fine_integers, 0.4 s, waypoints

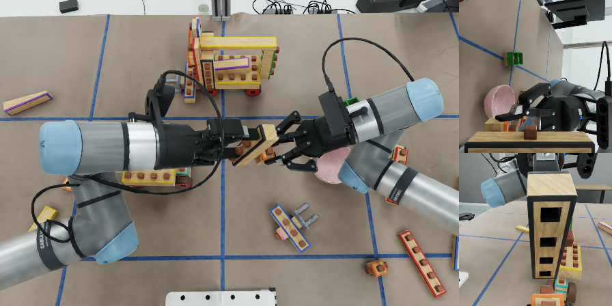R 407 -110 204, -17 89 -43, 98 19 -1, 32. L 395 -56 291, 18 -89 -42, 8 -41 91, 78. Camera 186 -21 805, 35 -1 -94, -2 -100 0
40670,-10977,20367,-13547,-16344,-8521,3203,39499,-5647,29114,19927,1991,1317,7764

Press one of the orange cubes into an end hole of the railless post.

40626,-10075,20997,-13524,-16331,-8534,4,39428,-5655,29118,19929,1958,1302,3781
